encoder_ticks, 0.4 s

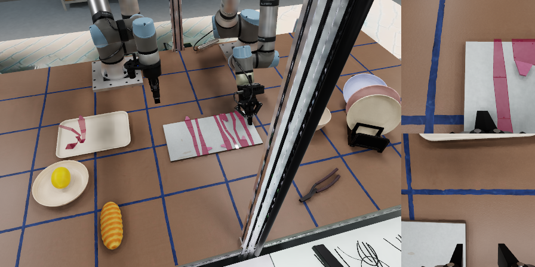R joints 96 -96 129 -132 -91 96, 410 -199 136, 15 1 -99, -99 1 -15, 36. L joints -98 -118 -133 17 95 -7, 542 183 24, 58 0 -81, 0 -100 1, 0. Camera 1324 -241 918, -65 16 -75, 25 97 0
3143,960,3518,544,1011,3142,36,929,707,534,2242,3126,1963,0

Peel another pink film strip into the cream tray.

3314,1162,3449,416,986,3311,36,929,707,534,2242,3126,1963,1
